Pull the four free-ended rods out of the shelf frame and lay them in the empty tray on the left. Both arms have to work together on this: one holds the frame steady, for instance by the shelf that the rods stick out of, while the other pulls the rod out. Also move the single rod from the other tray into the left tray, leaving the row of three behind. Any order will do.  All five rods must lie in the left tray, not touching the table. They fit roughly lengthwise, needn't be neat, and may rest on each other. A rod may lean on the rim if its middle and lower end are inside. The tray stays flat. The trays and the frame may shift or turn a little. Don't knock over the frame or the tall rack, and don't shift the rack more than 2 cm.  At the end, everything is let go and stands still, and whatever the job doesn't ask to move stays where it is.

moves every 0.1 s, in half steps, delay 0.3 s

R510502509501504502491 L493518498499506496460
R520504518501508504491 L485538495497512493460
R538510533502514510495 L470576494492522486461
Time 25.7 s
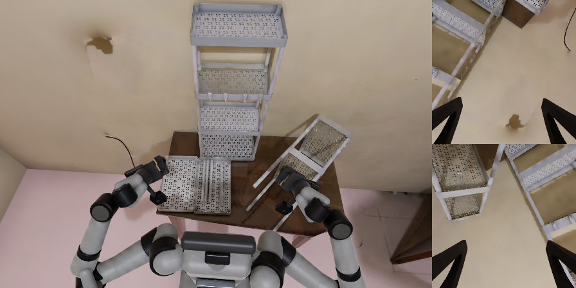C558 R573710349506562578414463536087e604737255 L449709358508563578412540477082e406739268

R551512543501518513500 L464602495491530482482e533562468
R568516555498526518500e509502518 L471624507485532478500e528562485
R576518563499530520500e512496521 L486620518489534476500
R576518565498534522500 L510614537488530479500
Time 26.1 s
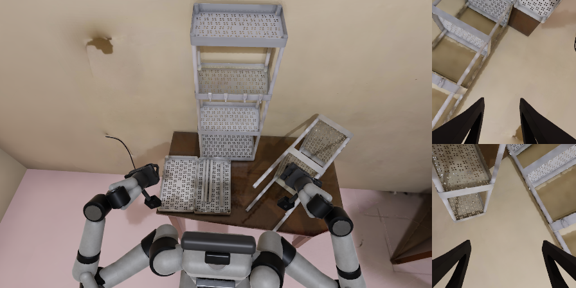C558 R580712354509563577420458543080e604737256 L445723357525565572412546489035e409744266

R574520566497536525500 L526610550488524479500
R566534560491534531500 L548594565489520483500
R555534554488532535500 L556580575490512485500
R542532542486530535500 L568568577492510490500
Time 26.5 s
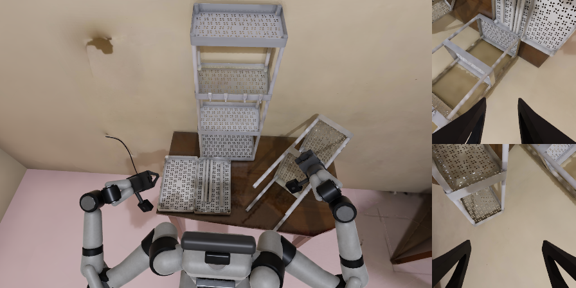C558 R596717368516568572442448562080e607735260 L446749364549566556419558502035e411752269

R527534532485526538500 L575568572491508493500
R512532519483524541500 L579562566490506497500
R507534512482524543500 L581560561490506502500
R506532510484522542500 L582554552490504508500
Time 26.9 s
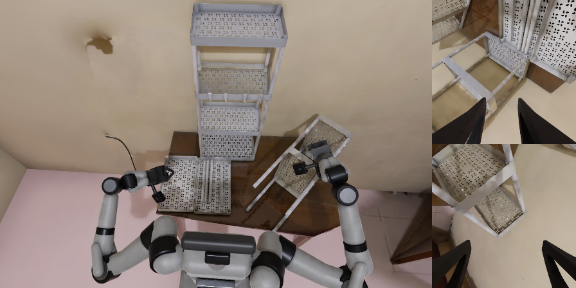C558 R606726377509580559477444579080e610730266 L462770380559568544424565502035e410755285

R513534512483524541500 L582550548490502512500
R517536511483528539500 L592550540486500520500e539512579
R517536511483528539500 L603554535483498524500e558520585
R519538510485530538500 L610560524485500529500
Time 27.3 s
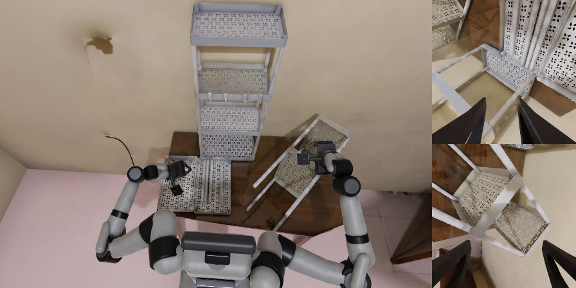C558 R607734378494586550505450587080e612728269 L477782388557574535421561500035e413755298

R523536510484532536500 L603568516487502533500
R524534512486530535500 L594578499491504538500
R525534514488532537500 L587586488494506541500
R524530512489530534500 L574586476497508537500
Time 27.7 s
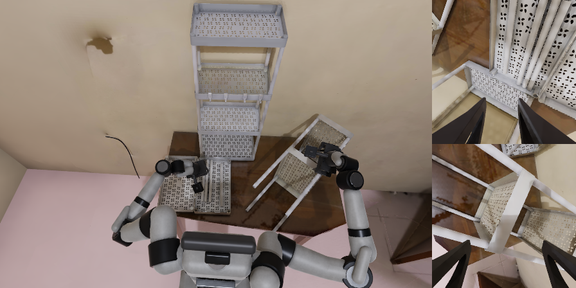C558 R612744380476589540539471587080e613726273 L499801392535591524408537493035e426759313

R524528512488528530500 L558578473500508534500
R521520511492524524500 L541558478502506527500
R517514511494520519500 L531546482502506523500
R512508508497514514500 L523530487504504516500
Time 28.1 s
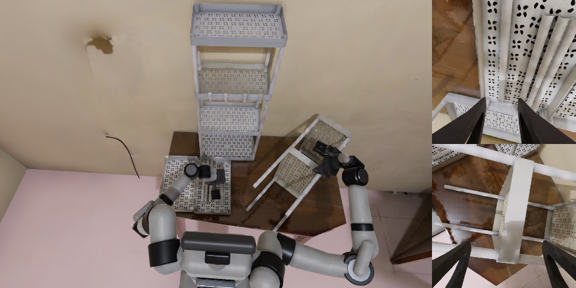C558 R616752381463585538562492578080e614724276 L511819387510597521401511498035e439764319

R511506506497512510500 L517522489502504512500
R507498506500506504500 L510510494
R506496504 L507504495
R502494506 L506498498
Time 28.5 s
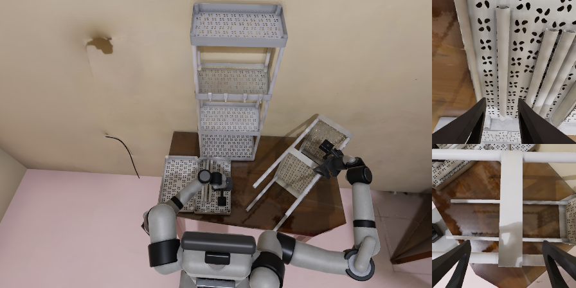C558 R618755382458582539569501572080e614723278 L514826384500598522400500502035e445765320

R501494504 L506498498
R501494504 L506498498
R501494504 L506498498
R503496503 L506498498
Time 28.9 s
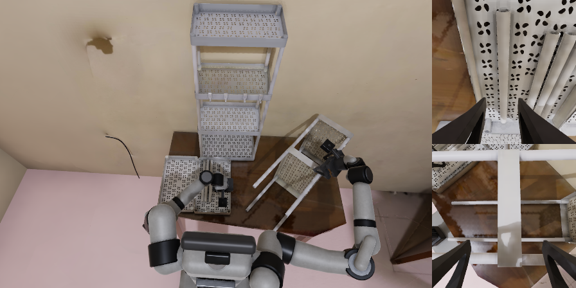C558 R619755382458582539569502572080e614723278 L514826384500598522400499502035e446766320

L504500499
hold
hold
hold
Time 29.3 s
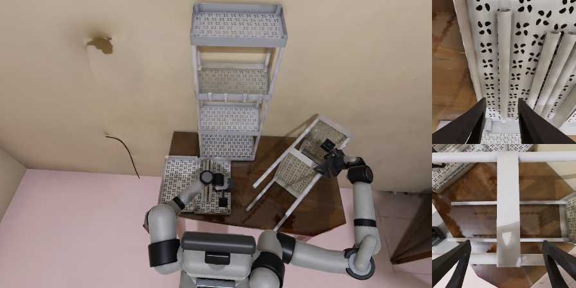C558 R619755383458582539570501572080e614723278 L515826384500598522400499502035e446765321

L506508500499500498500e500496504
L518530497496502495500e504482522
L524556501493502494500e509464541
L511568517e514452554
L488562537504498500500e516446554
L472546545510498503500e513450546
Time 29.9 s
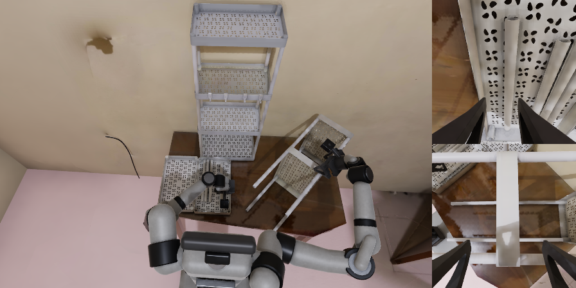C558 R619755383458582539570501572080e614723278 L518835382502598518400501502035e447761325

L474524540508498503500e510464531
L487506522e505484513
L500496511
hold
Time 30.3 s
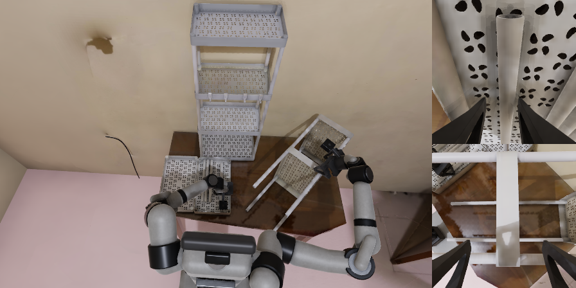C558 R619755383458582539570501572080e614723278 L514844388499598522400499501035e449754332

hold
hold
R500500500500500500486 L503500501501502497472
R500500500500500500486 L503500501501502497471
R500500500500500500493 L498500501500500500484
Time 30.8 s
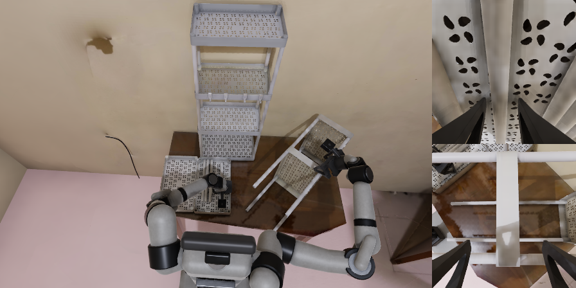C558 R619755383458582539570501572080e614723278 L514844389499598522400499501035e450753333

L498500501500500500493
L498500501500500500493
L498500501500500500493
R492508507 L500480500
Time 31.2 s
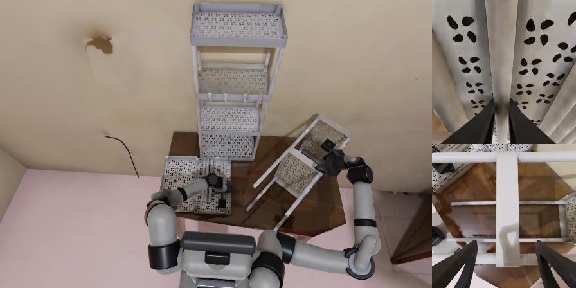C558 R619755383458582539570501572065e614722279 L514844389500598522400500501014e449753333

R485516516 L500458500
R479522519 L486430503
R477522519 L469416503
R477526517 L423428506
R479530517 L389446506
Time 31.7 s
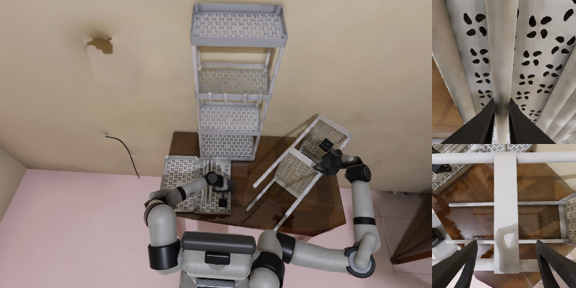C558 R617757385458582540570501571065e614721280 L515836389502598522400502502014e445750333

R480532514 L356476504500500504490
R479536512 L348490505
R481536512 L356510504499502503490
R481536512 L364524503
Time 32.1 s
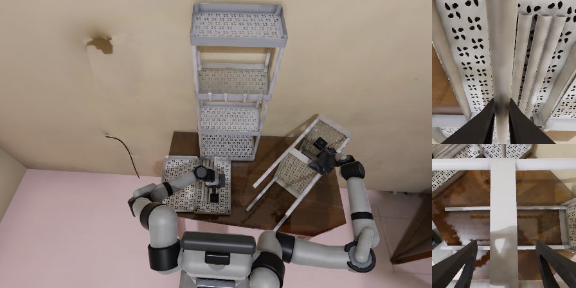C558 R613763390459582540570500572065e614719283 L494824390501597523400501503014e430740330

R486530509 L400550502
R488526507 L431570499
R493516503 L469580486
R496510500 L502572484
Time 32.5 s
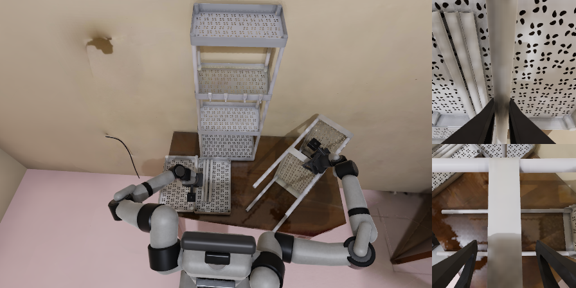C558 R610768393459582540570500572065e614717285 L469829392500597524400499503014e421736326

R499506498 L514550492
R499506496 L510532498
R499506496 L504516499
R499506496e504492499 L503508497
